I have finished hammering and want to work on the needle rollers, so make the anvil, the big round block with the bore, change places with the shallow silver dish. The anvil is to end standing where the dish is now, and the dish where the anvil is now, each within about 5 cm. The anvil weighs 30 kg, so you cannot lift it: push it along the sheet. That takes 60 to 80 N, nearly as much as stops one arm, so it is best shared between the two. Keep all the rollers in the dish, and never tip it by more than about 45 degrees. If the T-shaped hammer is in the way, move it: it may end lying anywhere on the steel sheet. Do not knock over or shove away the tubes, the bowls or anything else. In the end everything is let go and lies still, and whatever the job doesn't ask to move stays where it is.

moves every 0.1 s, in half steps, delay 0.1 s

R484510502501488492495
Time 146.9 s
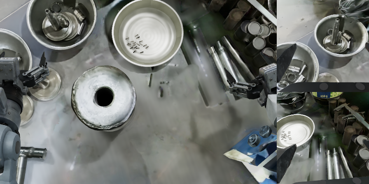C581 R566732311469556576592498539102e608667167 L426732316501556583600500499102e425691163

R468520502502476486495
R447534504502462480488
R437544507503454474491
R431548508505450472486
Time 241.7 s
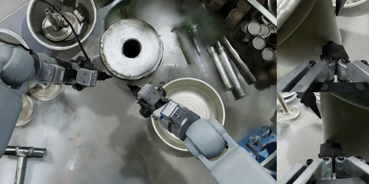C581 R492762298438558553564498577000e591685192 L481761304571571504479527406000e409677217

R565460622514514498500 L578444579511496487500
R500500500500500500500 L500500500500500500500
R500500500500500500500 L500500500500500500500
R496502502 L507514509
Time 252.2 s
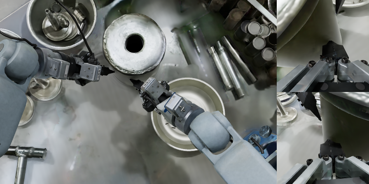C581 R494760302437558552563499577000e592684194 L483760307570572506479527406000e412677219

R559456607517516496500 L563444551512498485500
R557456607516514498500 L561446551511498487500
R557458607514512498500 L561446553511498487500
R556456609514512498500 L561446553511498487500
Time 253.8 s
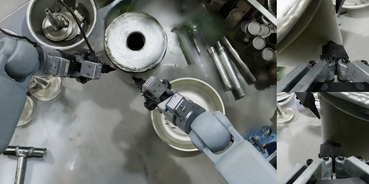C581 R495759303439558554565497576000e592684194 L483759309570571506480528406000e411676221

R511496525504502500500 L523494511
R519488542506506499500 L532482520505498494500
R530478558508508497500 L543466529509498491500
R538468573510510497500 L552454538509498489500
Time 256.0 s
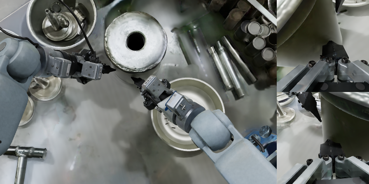C581 R494760303438558553564498577000e592684195 L484761309570572506480528406000e412676221

R555464599515514496500 L568442556511498487500e519488532
R555464599513514495500 L570442556511498487500
R500500500500500500500 L500500500500500500500
L500500500500500500500
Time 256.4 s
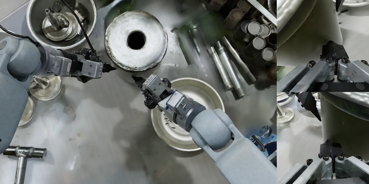C581 R495760304438558553564498577000e592684195 L483761309570572506480528406000e412675222

R502496500 L509492505
L508492499
L504494500e498500498
hold
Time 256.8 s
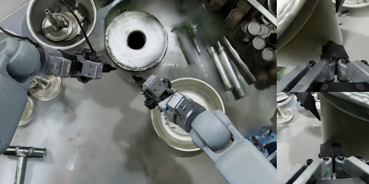C581 R495759304439557554565497576000e592684195 L484760309570571507480529406000e411675221

hold
R507498513 L511496505
R513500524502502498500 L523492509502500496500
R522490541504506498500 L532480518505500494500
R530480558508508497500 L543466529507500493500
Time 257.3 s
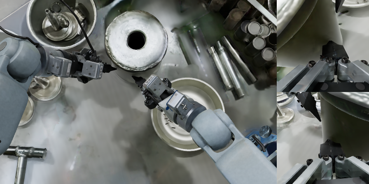C581 R495760304438557554564497577000e592684195 L484760309570571507480529406000e412675221

R538472573510510497500 L552456536509500491500
R545466585512512497500 L561446545511500487500
R548464592513514495500 L565444547511500487500
R551460598513514495500 L569440552512498485500
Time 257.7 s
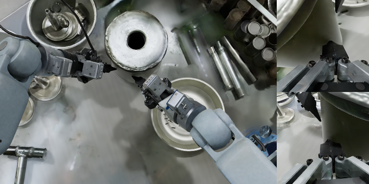C581 R495760304438557553564498577000e592684195 L484761309570572507480529406000e412675221

R551460598512514497500 L571442552512498485500
R551462598514514498500 L570442554511498487500
R553462600514512498500 L570442554511498487500e521488532
R553462602515512496500 L572442556512500485500e522488535
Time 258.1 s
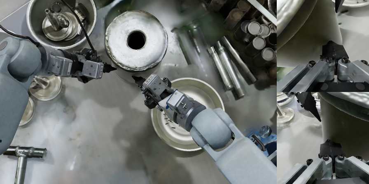C581 R495760304438558553564498577000e592684195 L484761309569572507480528406000e412675222

R555462605515514496500 L574442559512500485500
R555460605514514498500 L572442560512498485500
R500500500500500500500 L500500500500500500500
L500500500500500500500
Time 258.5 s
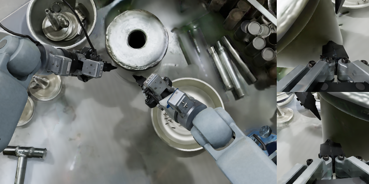C581 R496760305438558553564498577000e592684196 L484760309570571506479529407000e411675222

R507496509 L517488512
R507496509 L515488506
R507496509 L504494502e498500498
R507496509 L502496502
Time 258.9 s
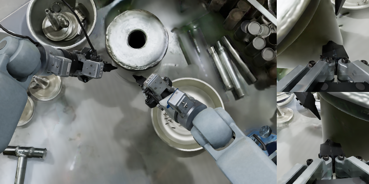C581 R496760305438558553564498577000e593684196 L485759310571570507480530407000e411675222

R507496509 L502496502
R512496519502504498500 L513490506
R519496530504504498500 L523484511502500496500
R527486547506506499500 L532472522505500494500
R535476564508510497500 L543462531507498493500
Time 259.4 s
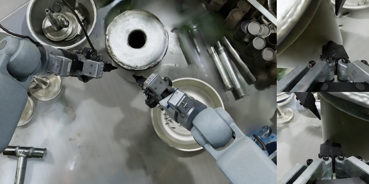C581 R495760305438557553564498577000e593684196 L485759310570571507480529407000e411675222

R544468577512512497500 L552452538509498491500
R550462592515514496500 L561442547511498489500
R553458599515514496500 L565440551511498487500
R557456603517516496500 L568436554512498485500
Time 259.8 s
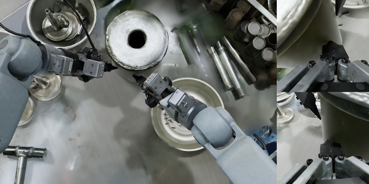C581 R495760305438558553564498577000e592684196 L485759310569572507480528406000e411675222

R557458603517516496500 L568438554512500485500
R557458603515514496500 L566438554512498485500
R555458603514514498500 L566438554512498485500
R553458602514514498500 L564438553512498485500
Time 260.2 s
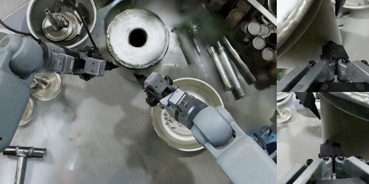C581 R496760306439558554564497577000e593684196 L485759311569572507480528406000e412675223

R500500500500500500500 L500500500500500500500
L500500500
R507496509 L509498505
R507496509
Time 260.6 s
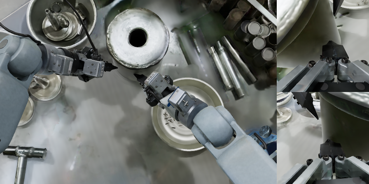C581 R496760306438558553564497577000e593684196 L485759310570571507480529406000e411675222

R507496509 L494502499
R507496509 L496502500
R505496509 L496502500
R512496519 L507496507
R517496530504504498500 L518492516502500498500
R525486547508506499500 L528482521504500496500
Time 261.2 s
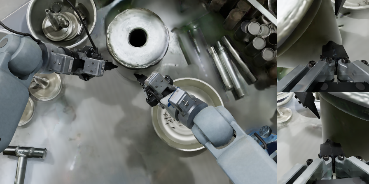C581 R496760306438558553564498577000e593684196 L485759311569572507480528406000e412675223

R533476562510510497500 L537470528507498493500
R540470577510512497500 L546458537509498491500
R548462590512512497500 L555450544509498489500
R550460596514514498500 L559446549511498489500
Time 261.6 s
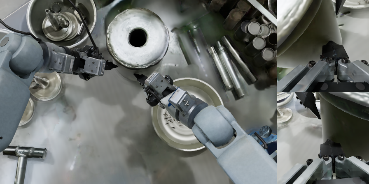C581 R496760306438558553564498577000e593684196 L485759311569572506480528406000e412675223

R553456602515514496500 L561444551511498487500
R553458602515514496500 L563444553511498487500
R555458603514514498500 L563444553511498487500
R555458605514514498500 L563444553511498487500
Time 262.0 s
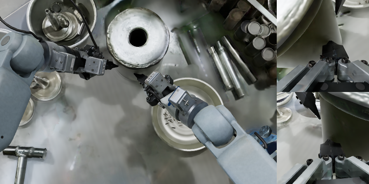C581 R497760306438558553564498577000e593684196 L485759311568573506479527406000e413674223

R553458602514512498500 L563444553512498485500e513486528
R500500500500500500500 L500500500500500500500
L500500500
R507496509 L513494508
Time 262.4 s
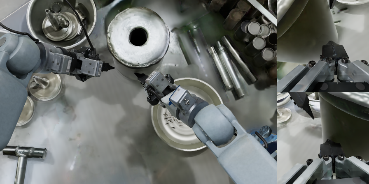C581 R497760307438558553564498577000e593684197 L484760310568573506479527406000e412674223

R507496509
R505496509
R505496509
R512496519 L511500507500498498500
R517496530504504498500 L525496515502498496500
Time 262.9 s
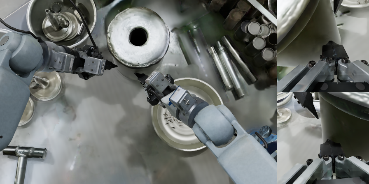C581 R497760307438558553564498577000e593684196 L485759311569572506479528406000e413674224

R523486547508506499500 L534484522505500494500
R531476562510510497500 L539470528507500491500
R540468577510512497500 L548458538509498489500
R546462590513512495500 L557448545511498487500
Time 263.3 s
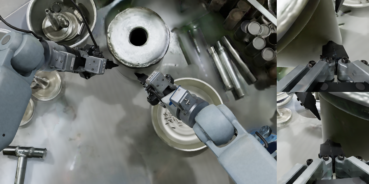C581 R497760307438558553564498577000e593684197 L485760312569572506479528406000e414674224

R550458596515514496500 L561446547513498487500
R553458602517514496500 L565442551514498485500
R553458602514514498500 L565442551512496485500
R553458602514514498500 L565444551512496485500
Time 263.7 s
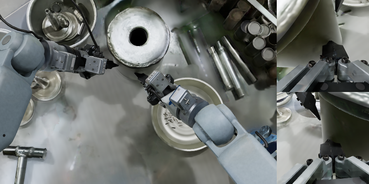C581 R497760307438558553564498577000e593684197 L485760311568573506479528406000e414675224

R500500500500500500500 L500500500500500500500
L500500500500500500500
R500496500 L509494505
R500496500 L504494498
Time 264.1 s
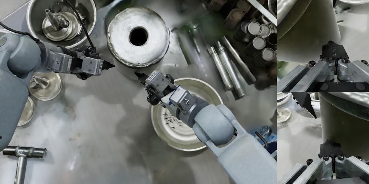C581 R497760307438558554564497577000e593684197 L484760312568573507480528406000e412675223

R500496502 L496500496e496502496
hold
hold
L504502496
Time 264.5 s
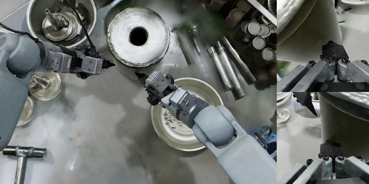C581 R497759307439558554565497576000e593684196 L483759312568573508480529406000e412675223

L504502496
L502502498
L502500498
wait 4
R505496511 L511498505
R508496519502502500500 L523496511502500498500
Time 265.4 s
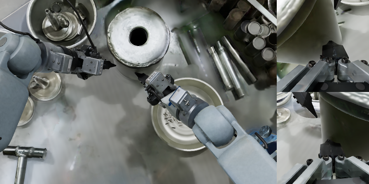C581 R497759307439558554565497576000e593684196 L484759312568573508480529406000e412675223

R515488532504504498500 L528486517505500494500
R521482545506506499500 L526478523505500492500
R528474557508508499500 L535468528507498493500
R534468570510510499500 L544458535507498491500
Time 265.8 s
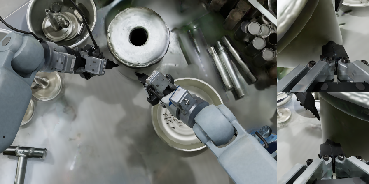C581 R497759307438558554564497577000e593684196 L486760312569572507479529407000e414675224

R538462579512510497500 L552450540509498487500
R543458587514512498500 L557446545512498485500
R546456594514512498500 L559444547512498485500
R548454596514512498500 L563440549512498485500e511488523
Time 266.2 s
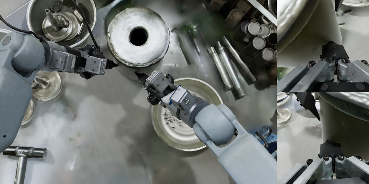C581 R497759307438558553564498577000e593684197 L486760312568573507479528406000e414675224

R547456598514512498500 L563442551512498485500e511488525
R547456598514512498500 L563442551512498485500
R549456600514512498500 L564442553512498485500
R549456600514512498500 L564442553512496485500
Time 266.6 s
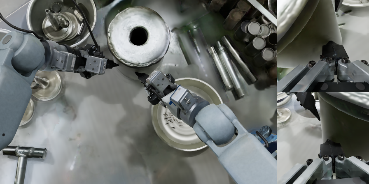C581 R497759307438558553564498577000e593684197 L486760312569572506479528406000e413674225

R549454602514512498500 L564442555512496485500
R549456602514512498500 L564442555512498485500
R549456604514512498500 L566442558511498487500
R500500500500500500500 L500500500500500500500
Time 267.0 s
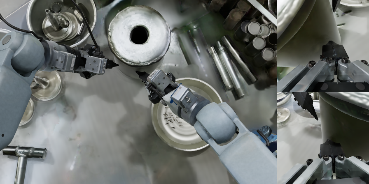C581 R498759308438558553564497577000e593684197 L486760313569572507479528406000e413674225

L500500500
R502496502 L506498501
R502496502
R502496502 L494500497e496500498
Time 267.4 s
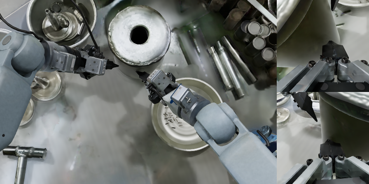C581 R498759308439558554564497577000e593684197 L485760311569572506479528406000e413674224

R500496502
R500498502
R500498502
R503496510 L511496509
R506494519502502500500 L522494517502498498500
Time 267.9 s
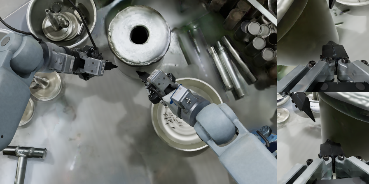C581 R498759308439558554564497577000e593684197 L485761311569573506479528406000e413674224

R513488532504504500500 L528486521504498496500
R519480544506506499500 L524480523504500496500
R526472557508508499500 L531470530507498493500
R532466570510510499500 L540460537509498491500
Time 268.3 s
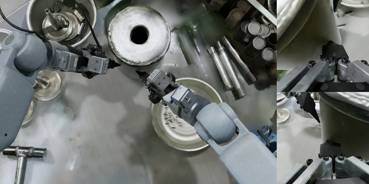C581 R498759308438558553564497577000e593684197 L487761312569572507479528406000e414674225

R538462579512510499500 L546454541511498489500
R542456589514512498500 L551448548511496487500
R544454593514512498500 L555446550511496487500
R546452598514514498500 L557444553511496487500e511488523
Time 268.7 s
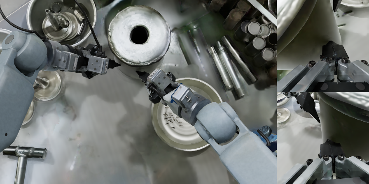C581 R498759308438558553564498577000e593684197 L487761312569573506479528406000e414674225

R546454598514514498500 L558444555513496487500e511486525
R546454598516514498500 L556444555513498487500
R546454598516512498500 L558444555511498487500
R545454600514512500500 L558444555511498487500
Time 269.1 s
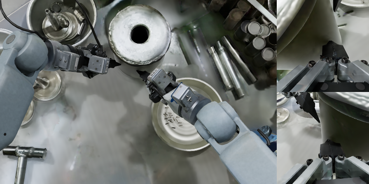C581 R498759308439558553564497577000e593684198 L487760312568573507479529407000e413673226

R500500500500500500500 L500500500500500500500
L500500500
R505494509 L504500498
R505494509 L496498498
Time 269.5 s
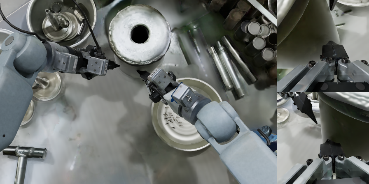C581 R498759308439558553564498577000e593684198 L487761312568573507479529407000e413674225

R505494509 L494500497e494500495
R505494509
R505494509
R508494517 L509498509
R509494525504504500500 L518496516502498498500
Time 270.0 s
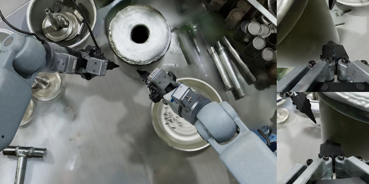C581 R498759308439558553564497577000e593684197 L486761312568573507479529407000e412674224

R516486538506506501500 L524486523504498496500
R525478551508508499500 L521478525505498494500
R529470564510508499500 L531468532507498493500
R536464576512510497500 L538460538509498491500
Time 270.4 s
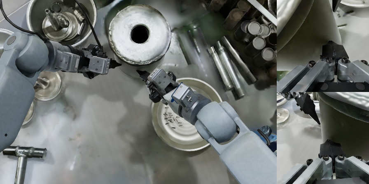C581 R498759308438558553564498577000e593684198 L488761313569572507479529407000e414674225

R541458585512512497500 L543452545509498489500
R546454594514512498500 L551446550511498489500
R547452598516514498500 L552444554511496487500
R549450602516514498500 L556442557511496487500
